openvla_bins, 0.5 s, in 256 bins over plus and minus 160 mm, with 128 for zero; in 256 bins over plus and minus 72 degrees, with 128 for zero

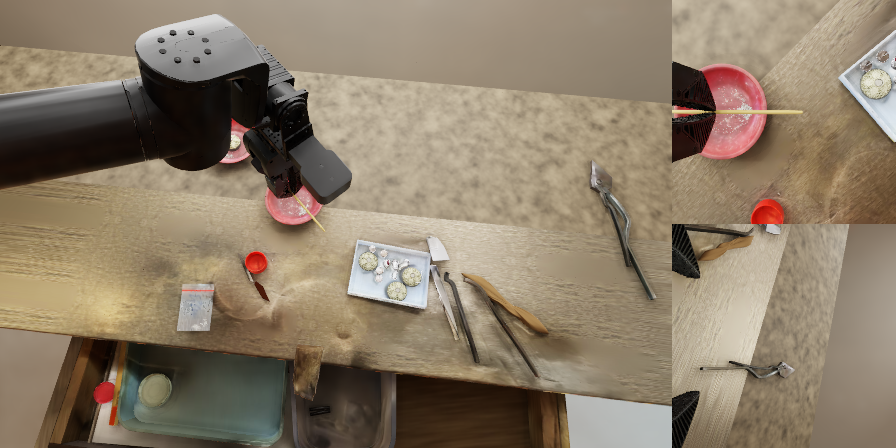R 482 145 466, -24 -50 83, 96 -24 13, 95. L -76 -58 673, 0 37 93, -78 59 -23, 2. Camera 654, 0 -37 -93

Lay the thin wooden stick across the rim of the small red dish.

128 128 128 128 128 128 255 128 129 132 128 128 128 0
